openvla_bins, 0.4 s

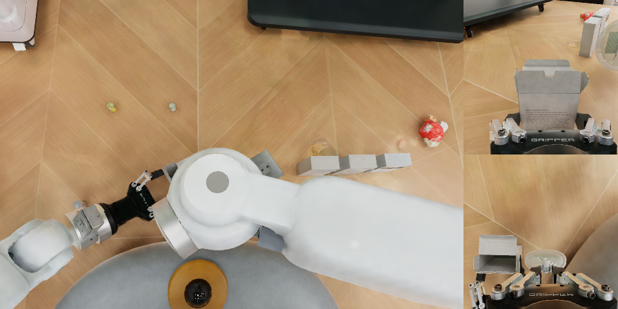R -48 105 560, -11 23 97, 55 83 -13, 14. L -131 72 702, 68 -32 66, 53 84 -13, 74. Camera 776, 11 -22 -97

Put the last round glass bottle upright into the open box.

120 129 124 127 130 134 23 127 129 132 128 128 128 176
